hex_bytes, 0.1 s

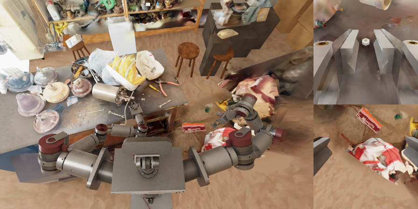R 443 1076 475, 1 96 29, 74 -21 64, 82. L -173 1196 675, -29 51 81, 94 1 34, 18. Camera 1213, 2 87 49, 100 -2 0

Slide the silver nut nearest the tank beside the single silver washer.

80080080080080080002D7FC803824800800800C3E
